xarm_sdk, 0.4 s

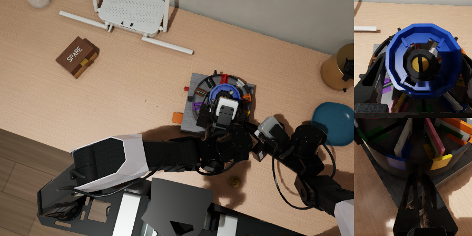R 299 -130 97, 46 74 -50, 85 -53 0, 6. L 341 -49 158, 91 -4 -41, -4 -100 0, 79. Camera 99 21 929, 22 5 -98, 21 -98 0
right.set_servo_cartesian([299.1, -129.9, 96.9, -179.9, -60.3, 57.9])
right.set_gripper_position(54)
left.set_servo_cartesian([340.9, -49.3, 157.9, -179.4, -66.1, -3.1])
left.set_gripper_position(716)

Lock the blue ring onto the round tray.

right.set_gripper_position(0)
left.set_servo_cartesian([341.1, -48.4, 147.6, -177.5, -66.1, -4.8])
left.set_gripper_position(344)
